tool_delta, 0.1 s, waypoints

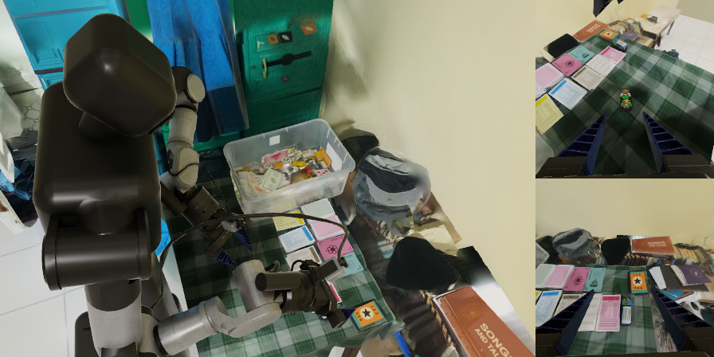R 185 1005 462, 75 56 34, 41 1 -91, 103. L -65 1063 584, 63 65 -42, -55 -1 -84, 66. Camera 1123, 0 78 63, 100 0 0

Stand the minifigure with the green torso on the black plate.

L520495481500483501538
